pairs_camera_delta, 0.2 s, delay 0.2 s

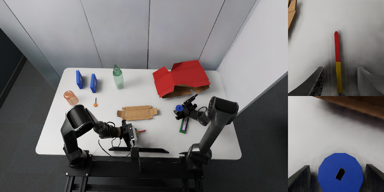R 238 86 1075, -43 -17 89, 82 -49 30, 69. L -55 230 988, 67 21 71, 28 82 -50, 41. Camera 978, 0 -51 -86

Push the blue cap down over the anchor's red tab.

R: position x=+0 y=+0 z=+0 rotation rx=+0.1 ry=+0.1 rz=+0.0 grip=-5 | L: position x=-2 y=+2 z=+2 rotation rx=+0.0 ry=-0.5 rz=+0.4 grip=-6
